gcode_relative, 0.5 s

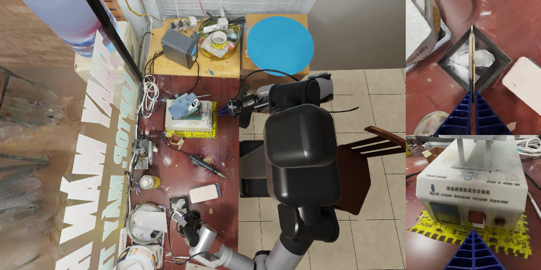R 221 -312 53, 89 15 -42, 17 -99 0, 0. L 413 250 92, 34 -26 -90, -62 -79 0, 8. Camera 322 78 1220, 0 -22 -98, -100 2 0

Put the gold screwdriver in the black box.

T2 G91 G1 X0.6 Y-1.3 Z-32.7 A0.0 B0.2 C0.0 S0.0
